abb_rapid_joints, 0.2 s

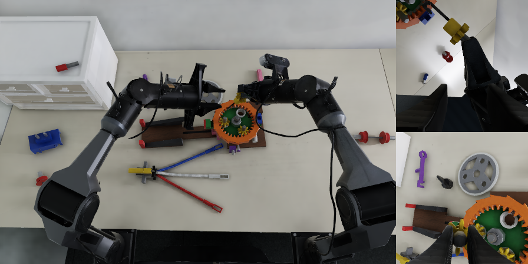R joints 14 98 -80 37 49 -7, 406 -96 243, 38 55 -74, 14 -83 -54, 12. L joints -23 96 -83 -57 51 -52, 356 -10 308, 26 -81 -53, 72 -20 66, 34. Camera -11 4 989, 37 5 -93, 2 -100 -4
T_ROB_R: MoveAbsJ [13.8,97.6,-80.1,37.1,48.8,-6.9], vmax, fine, tool0;
T_ROB_R: g_MoveTo 11.9;
T_ROB_L: MoveAbsJ [-23.3,96.4,-83.3,-56.8,51.5,-52.4], vmax, fine, tool0;
T_ROB_L: g_MoveTo 34.4;

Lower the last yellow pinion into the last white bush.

T_ROB_R: MoveAbsJ [17.7,99.5,-83.6,22.7,47.6,-1.8], vmax, fine, tool0;
T_ROB_R: g_MoveTo 0.0;
T_ROB_L: MoveAbsJ [-25.3,92.1,-79.9,-47.9,47.4,-49.0], vmax, fine, tool0;
T_ROB_L: g_MoveTo 34.6;
